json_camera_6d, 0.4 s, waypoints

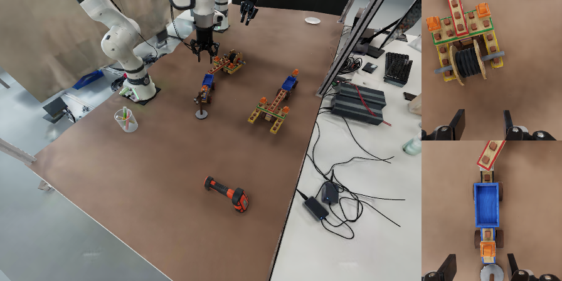R -28 -415 905, 1 53 85, 98 17 -12, 60. L 221 -773 1137, -21 66 72, -54 -69 48, 46. Camera 765, -2 -56 -83
{"right": {"position": [-0.028, -0.415, 0.905], "rotation": [0.205, -0.830, 0.519, 0.979, 0.170, -0.115], "gripper": 0.060}, "left": {"position": [0.221, -0.773, 1.137], "rotation": [-0.814, 0.287, -0.505, -0.541, -0.690, 0.481], "gripper": 0.046}}

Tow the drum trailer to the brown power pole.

{"right": {"position": [-0.027, -0.413, 0.905], "rotation": [0.200, -0.828, 0.523, 0.980, 0.169, -0.107], "gripper": 0.060}, "left": {"position": [0.221, -0.772, 1.138], "rotation": [-0.815, 0.288, -0.502, -0.540, -0.690, 0.482], "gripper": 0.045}}
